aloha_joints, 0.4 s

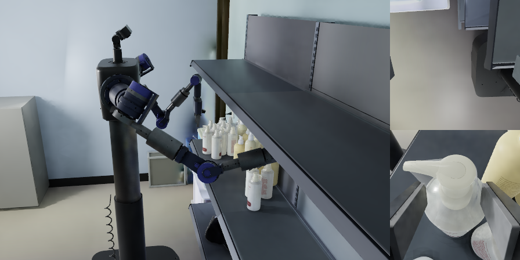R joints 145 -54 -91 -47 71 121 -97, 556 -356 156, -25 67 -69, 94 35 -1, 40. L joints 59 82 -92 -109 -13 139 -18, 408 470 97, -1 -1 -100, -3 -100 1, 90. Camera 85 -1766 870, 13 93 -34, 99 -14 0
[1.035, 1.436, -1.600, -1.898, -0.230, 2.434, -0.317, 1.00, 2.523, -0.946, -1.583, -0.820, 1.240, 2.119, -1.699, 0.45]

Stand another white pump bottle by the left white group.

[1.035, 1.436, -1.600, -1.898, -0.230, 2.434, -0.317, 1.00, 2.518, -0.948, -1.583, -0.823, 1.240, 2.117, -1.698, 0.36]
